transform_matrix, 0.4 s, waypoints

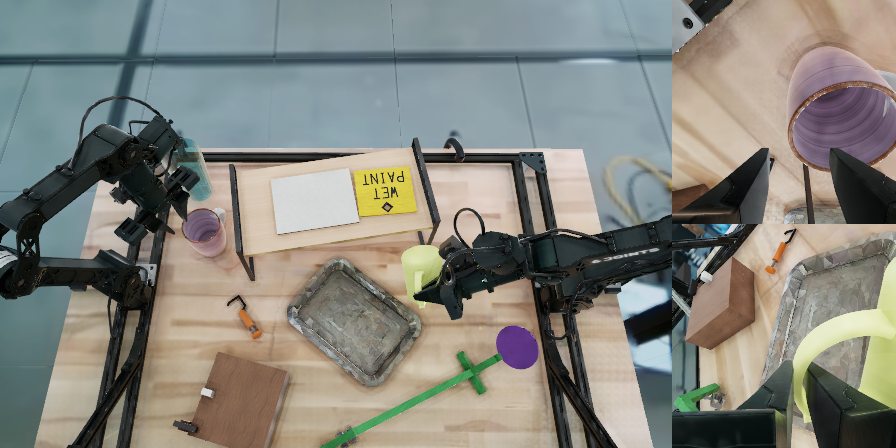R -30 -146 150, -15 85 -50, 71 -26 -66, 6. L 119 345 150, -18 -19 -96, 82 -57 -4, 31. Camera -312 4 1072, 43 1 -91, 1 -100 -1
right matrix: 0.693 0.705 -0.149 -0.030 0.453 -0.265 0.851 -0.146 0.561 -0.657 -0.503 0.150; gripper: 0.006
left matrix: 0.542 0.822 -0.178 0.119 0.799 -0.569 -0.195 0.345 -0.261 -0.037 -0.965 0.150; gripper: 0.031

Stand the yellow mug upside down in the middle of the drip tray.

right matrix: 0.402 0.863 -0.307 -0.062 0.512 0.066 0.856 -0.096 0.759 -0.502 -0.415 0.136; gripper: 0.000
left matrix: 0.540 0.822 -0.179 0.119 0.800 -0.568 -0.194 0.345 -0.261 -0.038 -0.965 0.150; gripper: 0.033
